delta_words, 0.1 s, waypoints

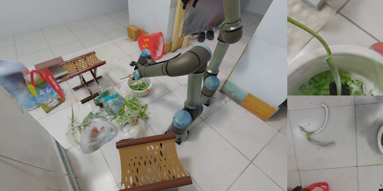R 313 316 1112, -10 98 18, -87 0 -50, 87. L -95 867 997, -38 92 11, 27 0 96, 7. Camera 1014, 0 74 67, 100 0 0

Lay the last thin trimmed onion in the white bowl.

R right 0 tipaway 0 open 1 L down 52 tipaway 0 close 1
